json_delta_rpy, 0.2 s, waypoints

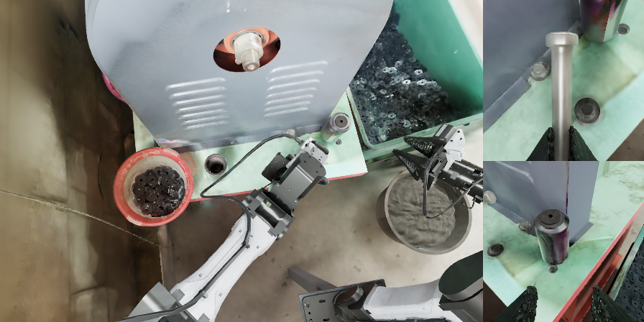R 324 -390 147, 72 56 -41, 61 -79 -1, 39. L 346 -155 94, 58 -39 -71, -70 -69 -19, 12. Camera 185 -2 801, 25 -4 -97, -17 -99 0

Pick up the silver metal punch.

{"right": {"position": {"x": -0.1, "y": 0.2, "z": 0.1}, "grip": 0.41}, "left": {"position": {"x": 4.4, "y": 26.2, "z": 1.3}, "rotation": {"roll": 7.4, "pitch": 6.7, "yaw": 2.3}, "grip": 0.00}}
